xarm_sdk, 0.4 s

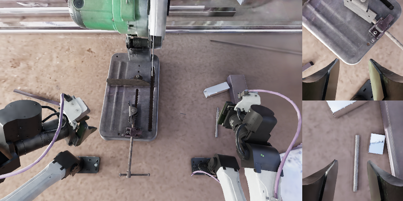R 215 -342 133, 76 -13 -63, -15 -99 2, 45. L 146 177 249, 48 -58 -66, -76 -65 0, 45. Camera 56 -31 738, 33 1 -94, 1 -100 -1
right.set_servo_cartesian([214.6, -341.9, 132.9, 178.6, -50.6, -7.7])
right.set_gripper_position(435)
left.set_servo_cartesian([146.1, 177.0, 249.3, 179.7, -48.8, -49.6])
left.set_gripper_position(441)

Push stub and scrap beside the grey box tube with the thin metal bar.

right.set_servo_cartesian([233.5, -342.1, 167.3, 178.8, -59.1, -6.9])
right.set_gripper_position(438)
left.set_servo_cartesian([146.1, 177.1, 249.4, 179.7, -48.7, -49.5])
left.set_gripper_position(442)
